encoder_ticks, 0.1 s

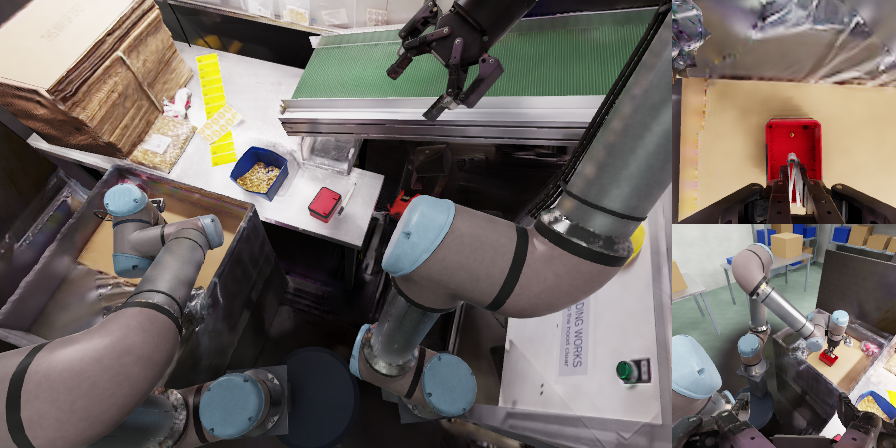R joints 62 -75 22 0 -63 31, 371 -129 646, -28 65 -71, 92 39 0, 88. L joints 100 -85 125 -134 -83 33, 419 463 83, 4 12 -99, 39 91 13, 12. Camera 8 -3 998, 44 -2 -90, -8 -100 -2
2759,1199,2301,2053,1336,2399,88,3181,1086,3476,519,1105,2429,12

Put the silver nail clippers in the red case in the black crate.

2759,1199,2301,2053,1336,2399,88,3187,1089,3482,511,1111,2413,0
